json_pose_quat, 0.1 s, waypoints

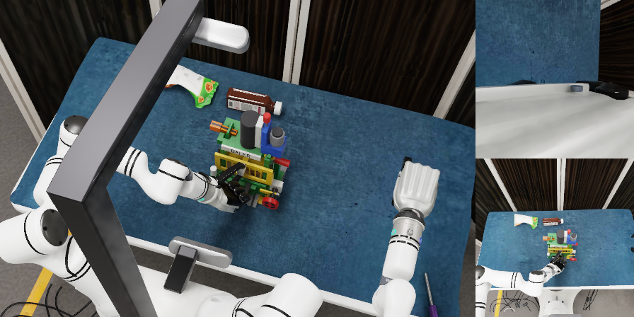R 425 -387 281, 45 31 -84, 88 1 48, 48, tips -14 70 142, -26 132 141, -27 81 80, -45 84 77, -63 89 72. L 414 -21 153, 96 -29 0, 1 1 -100, 21, tips 11 81 138, 24 120 137, 30 85 81, 49 88 78, 67 93 74. Camera -295 -242 1502, 47 16 -87, 31 -95 0
{"right": {"position": [0.425, -0.387, 0.281], "rotation": [0.066, 0.647, 0.707, 0.276], "gripper": 0.048, "thumb": [-0.014, 0.070, 0.142], "index": [-0.026, 0.132, 0.141], "middle": [-0.027, 0.081, 0.080], "ring": [-0.045, 0.084, 0.077], "little": [-0.063, 0.089, 0.072]}, "left": {"position": [0.414, -0.021, 0.153], "rotation": [0.426, -0.418, 0.570, -0.565], "gripper": 0.021, "thumb": [0.011, 0.081, 0.138], "index": [0.024, 0.120, 0.137], "middle": [0.030, 0.085, 0.081], "ring": [0.049, 0.088, 0.078], "little": [0.067, 0.093, 0.074]}}

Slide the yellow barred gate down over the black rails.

{"right": {"position": [0.425, -0.386, 0.281], "rotation": [0.067, 0.648, 0.708, 0.274], "gripper": 0.053, "thumb": [-0.014, 0.071, 0.142], "index": [-0.026, 0.131, 0.141]}, "left": {"position": [0.414, -0.020, 0.146], "rotation": [0.421, -0.420, 0.568, -0.568], "gripper": 0.000}}
